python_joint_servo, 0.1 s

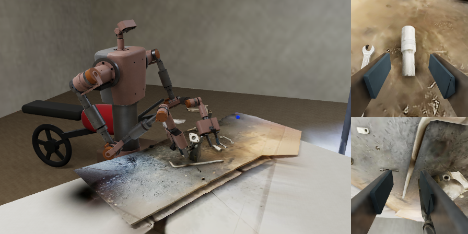R joints 119 -92 -96 -100 14 109 147, 458 -196 84, 31 23 -92, -71 71 -6, 35. L joints -108 -83 140 -98 -11 65 -12, 554 102 32, 48 -43 -77, -67 -74 0, 50. Camera 941 -1679 865, -32 88 -34, 94 34 0
right.servo_j([2.085, -1.598, -1.681, -1.741, 0.239, 1.899, 2.573])
right.gripper.move(0.035)
left.servo_j([-1.879, -1.450, 2.450, -1.708, -0.191, 1.127, -0.203])
left.gripper.move(0.050)

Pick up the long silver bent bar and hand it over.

right.servo_j([2.036, -1.616, -1.681, -1.741, 0.205, 1.843, 2.627])
right.gripper.move(0.034)
